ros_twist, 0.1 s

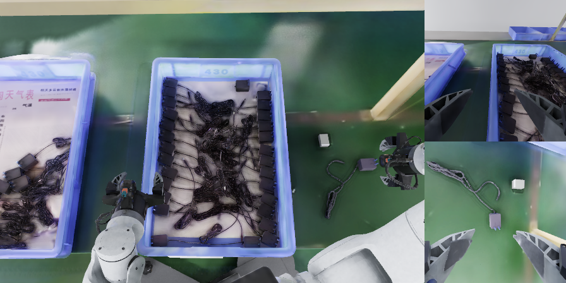R 175 -568 113, 29 -2 -96, 87 -40 27, 78. L 413 81 166, 75 -35 -56, -42 -91 0, 78. Camera 100 14 1036, 34 -16 -93, -42 -91 0

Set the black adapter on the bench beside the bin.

finished: true
